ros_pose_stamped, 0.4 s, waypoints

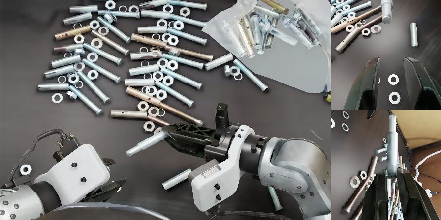R 269 -9 90, 24 90 -35, 53 18 83, 10. L 212 63 68, 48 -62 -61, -80 -59 -3, 25. Camera 85 -19 759, 31 3 -95, 9 -100 0
right_pose: {position: {x: 0.2694, y: -0.0092, z: 0.0901}, orientation: {x: -0.297, y: -0.767, z: -0.566, w: 0.062}}
right_gripper: {position: 0.0101}
left_pose: {position: {x: 0.2125, y: 0.0632, z: 0.0680}, orientation: {x: 0.798, y: -0.411, z: 0.399, w: 0.186}}
left_gripper: {position: 0.0248}

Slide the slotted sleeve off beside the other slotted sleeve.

right_gripper: {position: 0.0000}
left_pose: {position: {x: 0.2293, y: 0.0458, z: 0.1109}, orientation: {x: 0.796, y: -0.390, z: 0.415, w: 0.205}}
left_gripper: {position: 0.0243}
